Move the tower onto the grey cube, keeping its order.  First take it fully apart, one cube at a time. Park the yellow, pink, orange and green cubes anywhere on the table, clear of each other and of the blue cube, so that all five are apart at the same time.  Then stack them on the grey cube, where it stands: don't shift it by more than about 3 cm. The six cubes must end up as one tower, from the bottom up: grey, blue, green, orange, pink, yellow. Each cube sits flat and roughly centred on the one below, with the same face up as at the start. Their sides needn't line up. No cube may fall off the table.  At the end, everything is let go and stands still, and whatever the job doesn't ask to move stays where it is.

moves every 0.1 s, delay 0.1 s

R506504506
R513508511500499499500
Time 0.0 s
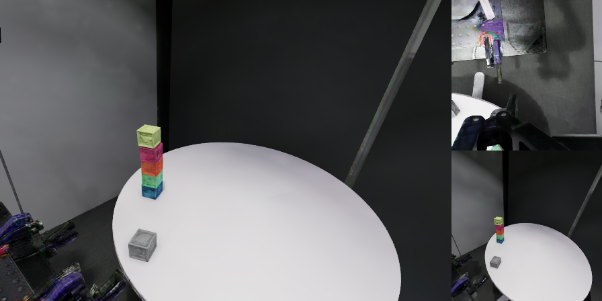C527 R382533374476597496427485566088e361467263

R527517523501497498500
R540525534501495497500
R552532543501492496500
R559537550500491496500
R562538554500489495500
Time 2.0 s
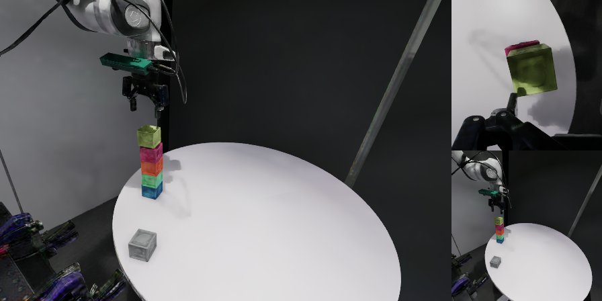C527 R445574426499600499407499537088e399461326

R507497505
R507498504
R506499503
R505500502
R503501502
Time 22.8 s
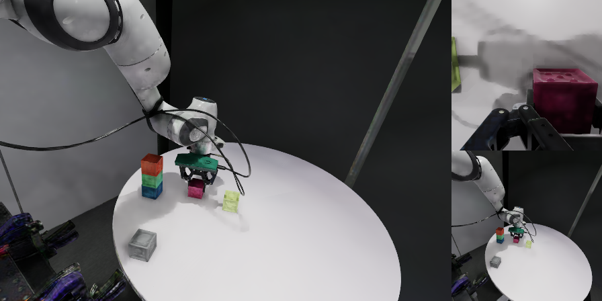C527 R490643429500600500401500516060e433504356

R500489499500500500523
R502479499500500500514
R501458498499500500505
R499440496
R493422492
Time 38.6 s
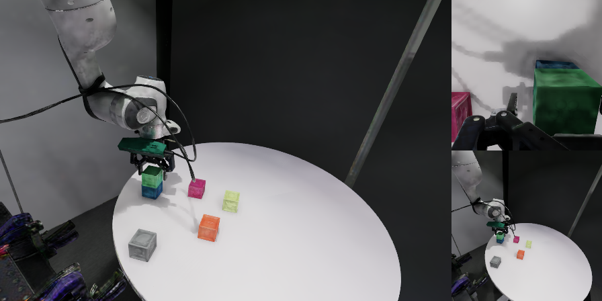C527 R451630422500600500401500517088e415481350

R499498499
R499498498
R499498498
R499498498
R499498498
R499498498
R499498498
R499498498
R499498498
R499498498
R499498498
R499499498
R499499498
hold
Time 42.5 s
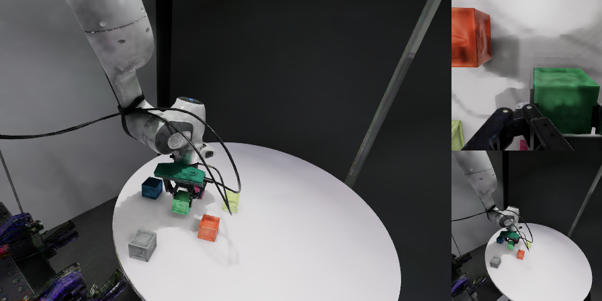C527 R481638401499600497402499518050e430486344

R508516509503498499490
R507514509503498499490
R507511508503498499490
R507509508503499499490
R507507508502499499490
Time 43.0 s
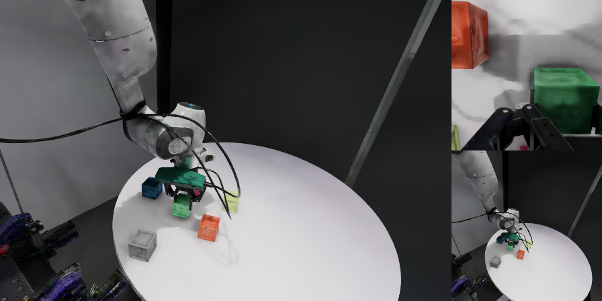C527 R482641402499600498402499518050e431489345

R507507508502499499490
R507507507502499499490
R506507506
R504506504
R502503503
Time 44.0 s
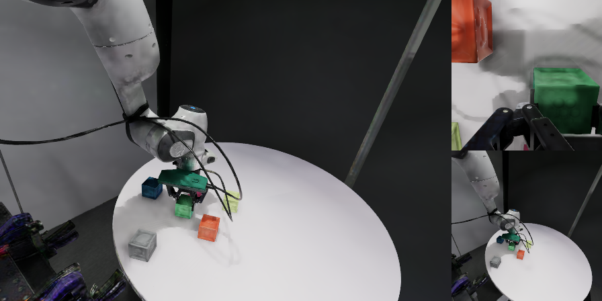C527 R484643403499600499401499517050e432491346

R500500502500500499538
R499500501500500500531
R499490499500500500522
R499479499500500500513
R495460501
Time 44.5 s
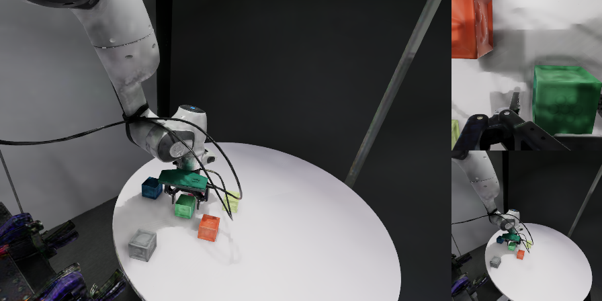C527 R484643404500600500401500516086e432490347

R489443502
R470440508
R452442512
R431461520498501503500
R418479525497502503500
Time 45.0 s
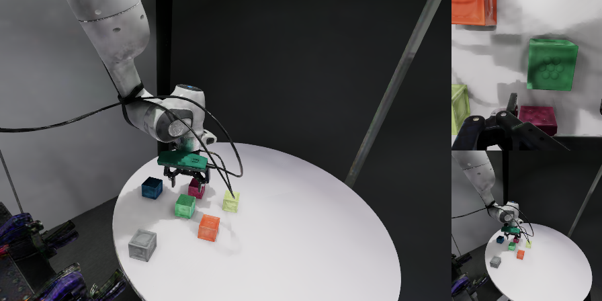C527 R481628411502600502401502515088e426483345

R418497524497502503500
R423508522497503502500
R442511514497503501500
R460511509498503501500
R480507502499503500500
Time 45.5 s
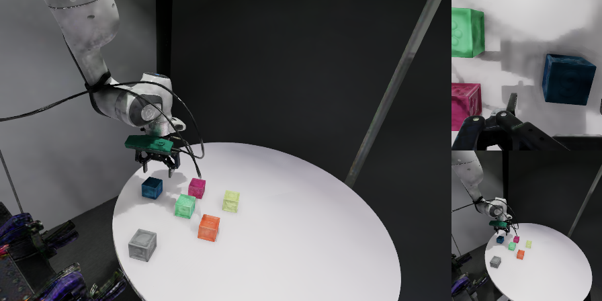C527 R454628424500600501401500514088e416480350

R493504498499503500500
R499501495
R501499496
R501498496
R501498496
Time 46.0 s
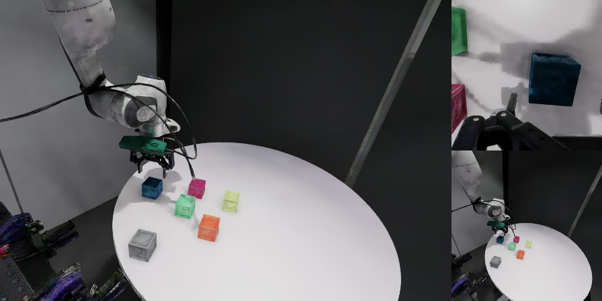C527 R450630425499600500401499515088e414481351

R500498496
R499498497
R498498497
R497498498
R497498498
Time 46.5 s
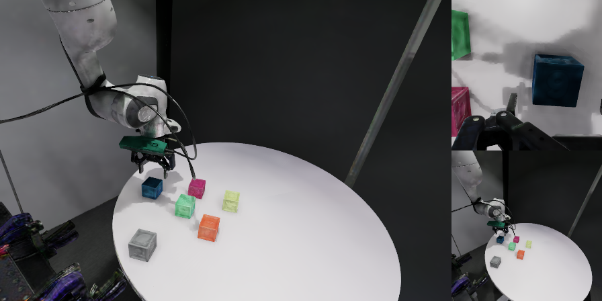C527 R451630424500600500401500517088e415481351

R497498498
R498498498
R499498498
R500498498
R500498498
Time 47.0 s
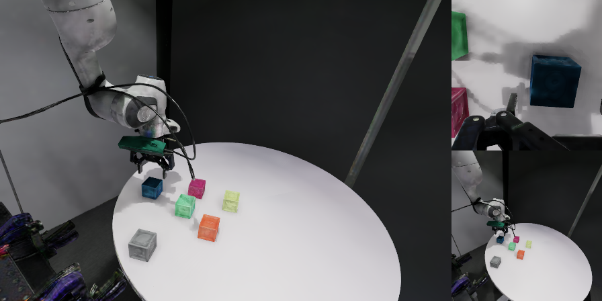C527 R451630424500600500401500517088e415481351

R500498499
hold
hold
hold
hold
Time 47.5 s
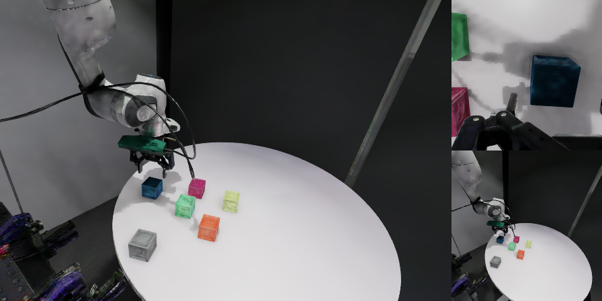C527 R451629424500600500401500517088e415481351

hold
R500509499500502500500
R500517498500505500500
R500527499500506500500
R502535501500507499500
R504537504501505499500
R505536506502503498500
R507530508502502498500
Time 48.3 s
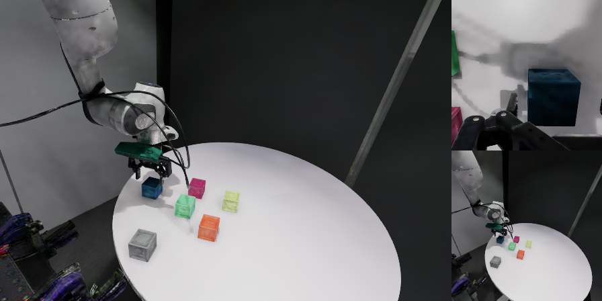C527 R449636421498600498403499523088e416483352

R508524510
R508517510
R508512511
R508509510
R507508509
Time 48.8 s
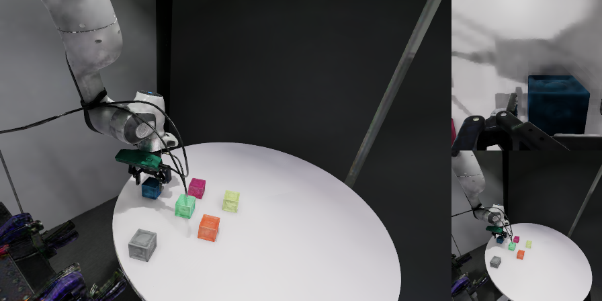C527 R449641421498600498403498523088e418487355

R507508509
R507508508
R505508507
R503507505
R502504503
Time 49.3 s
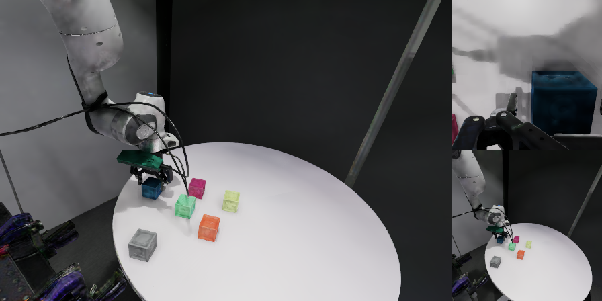C527 R450642423500600500403500524088e418488356

R501501502
hold
R500498500
R499498499
R499498498
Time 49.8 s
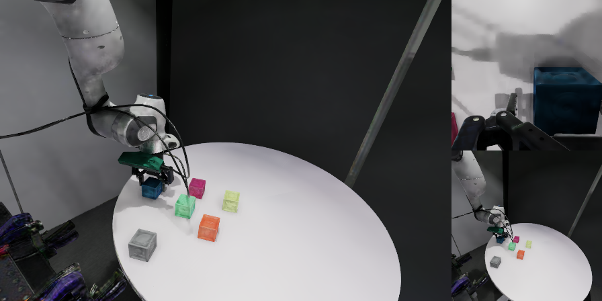C527 R451643424501600500403501524088e418490357

R499498498
R499498498
R499498498
R499498498
R499498498
R499498498
R499498498
R499498498
R499498498
R499498498
R499499498
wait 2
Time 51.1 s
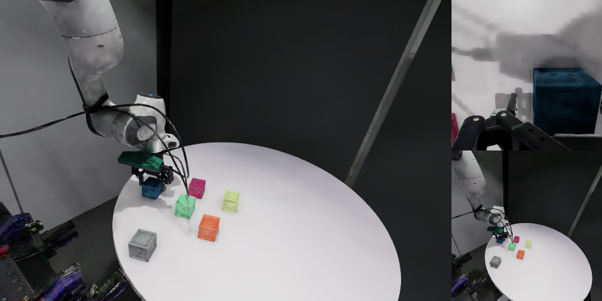C527 R451643423500600500403500524088e417489357

hold
R500500500500499500460
R500500501500499500460
R500500501500499500460
R500500501500499500460
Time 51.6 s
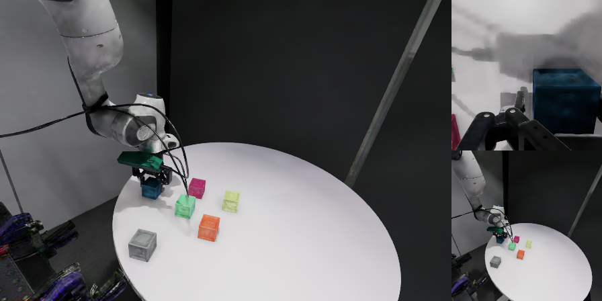C527 R451643423500600500403500524066e417489357

R500500501500499500460
R500500501500500500460
R500491499500500500460
R500481499500500500460
R502466485500500501460
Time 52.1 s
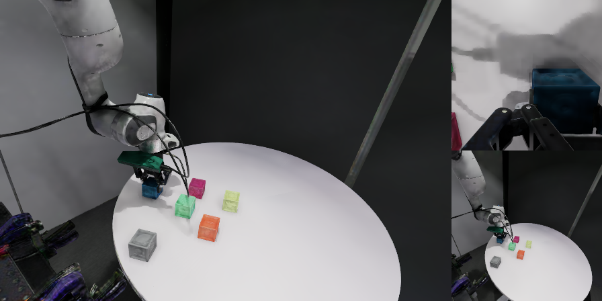C527 R451642423501600500403500524051e417488356

R504453470
R508450446
R509452429
R509460416
R508467411
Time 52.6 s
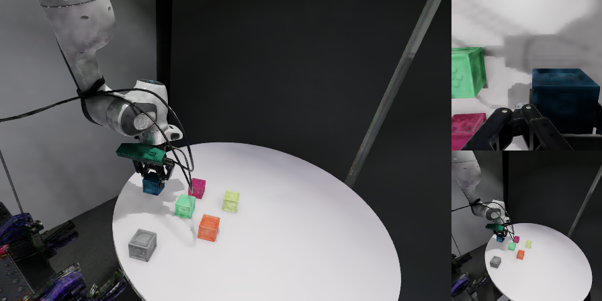C527 R455629411500600500403500524051e416477345

R507475410
R508479413
R508484420
R508487427
R507490444502500498490
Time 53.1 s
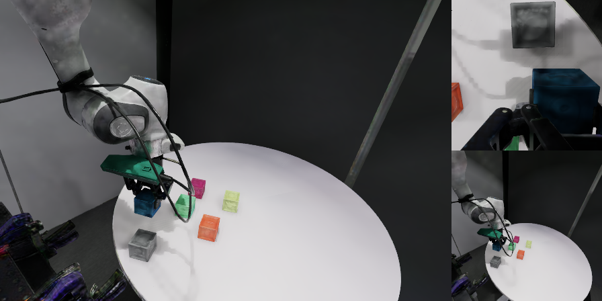C527 R459622378498600498403498524051e413466328

R506492458502500497490
R504494478502500497490
R503496491502500497490
R503497499
R504498502
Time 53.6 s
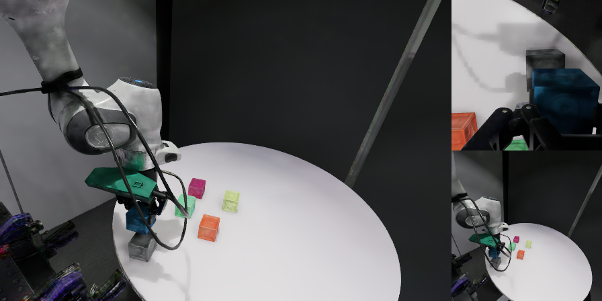C527 R459620364498600498403499524051e410462321

R505498502
R505498503
R504498502
R503499501
hold
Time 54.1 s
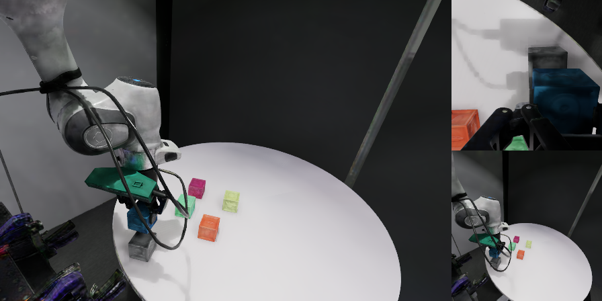C527 R461620364500600500403500524051e410462321

hold
hold
hold
hold
R500505495
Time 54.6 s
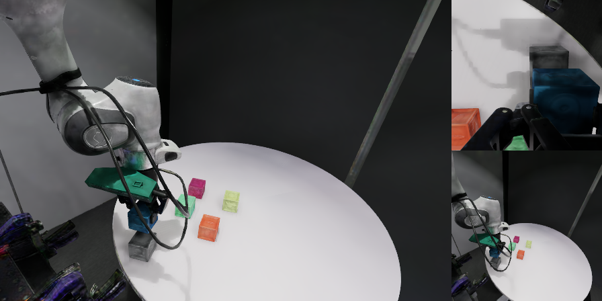C527 R461620364500600500403500524051e410462321

R501510490
R501515489
R501519491
R502521494
R502521497
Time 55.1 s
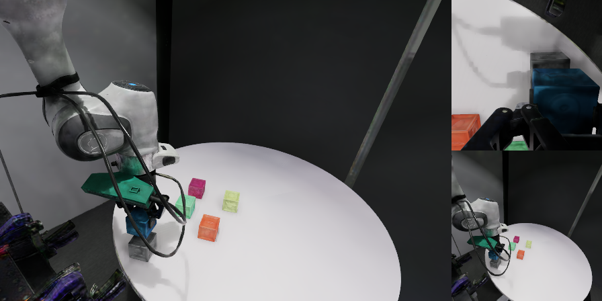C527 R460622362501600500403501524051e411463321

R503519499
R504517500
R504515500
R505513501
R505511501
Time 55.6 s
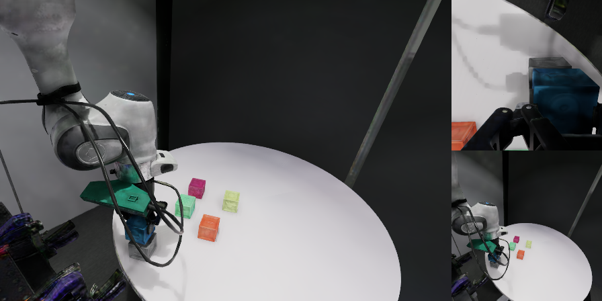C527 R459626361501600500403501524051e414464323

R506509502
R506508502
R506507502
R506507502
R505507501
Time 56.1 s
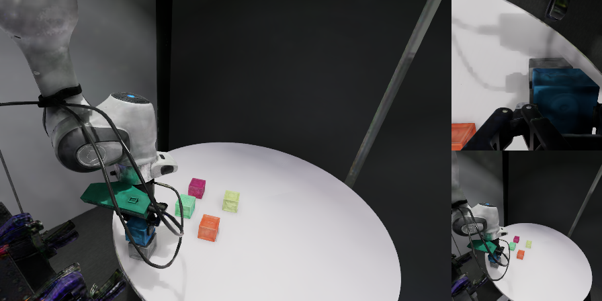C527 R460627361501600500403501524051e415465324

R504506501
R502504501
hold
R498499502
R498498502
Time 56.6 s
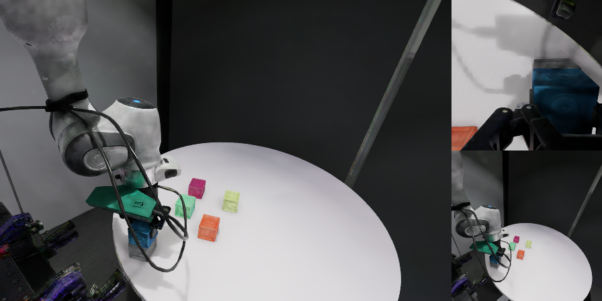C527 R461629361500600500403501524051e417467325

R497497501
R498497501
R498497500
R499497500
R499497499
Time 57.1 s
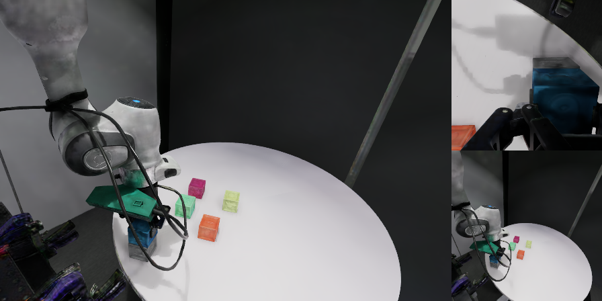C527 R461629361501600500403501524051e417467326

R499498499
R499498499
R498498499
R498499499
R498499499
R498500499
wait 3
